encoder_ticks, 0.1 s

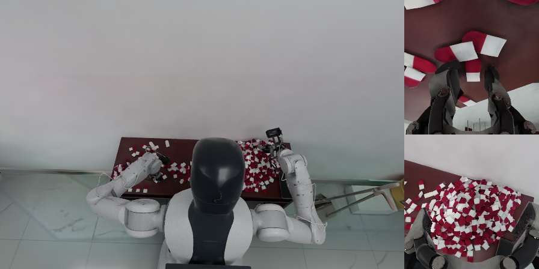R joints -85 -37 109 -126 -30 3 67, 457 -337 315, 79 23 -57, 30 -95 3, 120. L joints 52 -36 -33 -99 32 0 -75, 338 301 12, 0 -1 -100, -60 -80 1, 33. Camera -186 40 1403, 53 -1 -85, 3 -100 3
1083,1632,3288,616,1709,2079,2811,120,2639,1643,1667,927,2417,2046,1200,33

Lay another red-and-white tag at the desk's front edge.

1083,1632,3288,616,1709,2079,2811,120,2631,1644,1679,930,2413,2049,1206,33
